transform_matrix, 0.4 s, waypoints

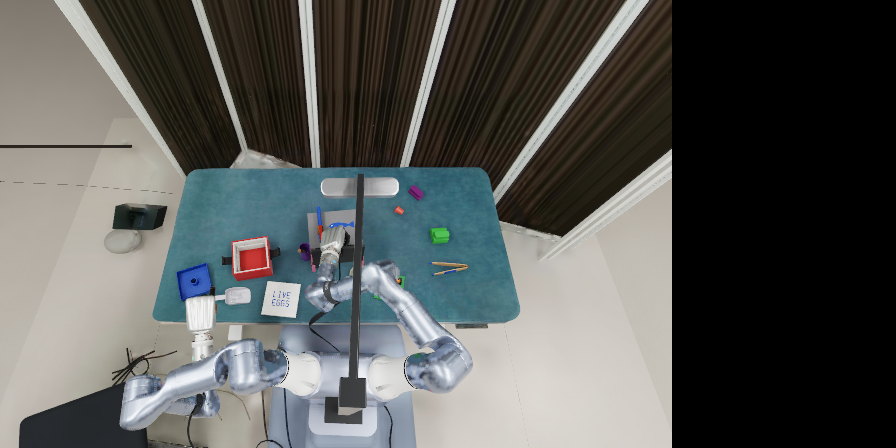R 422 24 171, 1 -2 -100, 99 14 1, 8, tips -18 101 99, -38 111 129, -34 78 77, -48 82 65, -65 81 58. L 218 418 230, 64 1 -77, 77 2 64, 38, tips -5 96 120, 12 124 147, 13 81 72, 32 79 72, 49 80 66. Camera -114 24 1347, 48 1 -88, 2 -100 0
right matrix: -0.138 0.990 0.012 0.422 0.990 0.139 -0.016 0.024 -0.018 0.010 -1.000 0.171; gripper: 0.008; thumb: -0.018 0.101 0.099; index: -0.038 0.111 0.129; middle: -0.034 0.078 0.077; ring: -0.048 0.082 0.065; little: -0.065 0.081 0.058
left matrix: -0.018 0.765 0.644 0.218 1.000 0.019 0.005 0.418 -0.008 0.644 -0.765 0.230; gripper: 0.038; thumb: -0.005 0.096 0.120; index: 0.012 0.124 0.147; middle: 0.013 0.081 0.072; ring: 0.032 0.079 0.072; little: 0.049 0.080 0.066

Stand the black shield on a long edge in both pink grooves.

right matrix: -0.136 0.991 0.016 0.423 0.991 0.136 -0.011 0.024 -0.013 0.015 -1.000 0.162; gripper: 0.000
left matrix: -0.018 0.765 0.644 0.218 1.000 0.019 0.005 0.417 -0.008 0.644 -0.765 0.230; gripper: 0.040; thumb: -0.005 0.097 0.119
